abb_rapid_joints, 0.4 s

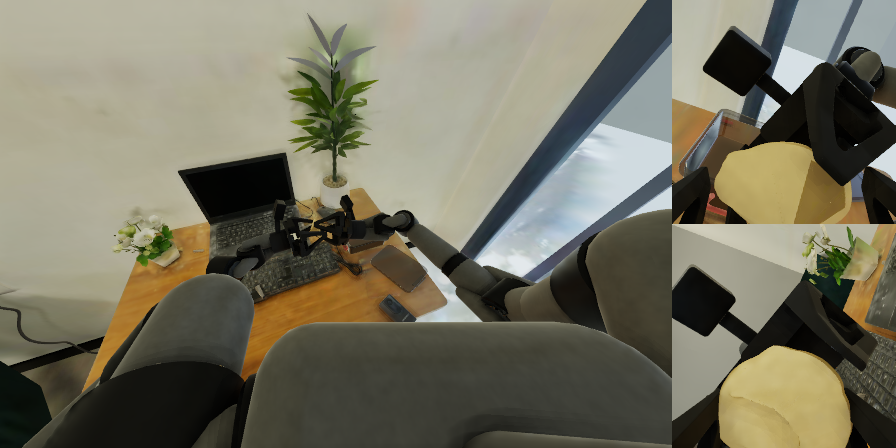R joints -15 20 -30 -92 74 56 -43, 451 111 157, -8 99 11, 32 13 -94, 58. L joints 24 51 8 -130 53 13 -50, 451 107 156, 40 -92 0, -86 -38 33, 79. Torso joints 565. Base. Camera 64 58 576, 70 0 -72, 0 -100 0
T_ROB_R: MoveAbsJ [-14.7,19.9,-29.8,-91.8,73.7,55.6,-43.5], vmax, fine, tool0;
T_ROB_R: g_MoveTo 57.9;
T_ROB_L: MoveAbsJ [23.8,51.1,7.7,-129.9,52.7,13.5,-50.2], vmax, fine, tool0;
T_ROB_L: g_MoveTo 78.9;
Set_torso [565.3];
Set_base [0.0,0.0,0.0];

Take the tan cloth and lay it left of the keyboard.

T_ROB_R: MoveAbsJ [-14.7,19.9,-30.0,-91.7,73.7,55.3,-43.5], vmax, fine, tool0;
T_ROB_R: g_MoveTo 53.3;
T_ROB_L: MoveAbsJ [23.7,50.9,7.6,-129.9,52.6,14.1,-50.0], vmax, fine, tool0;
T_ROB_L: g_MoveTo 64.3;
Set_base [-0.2,0.0,0.0];
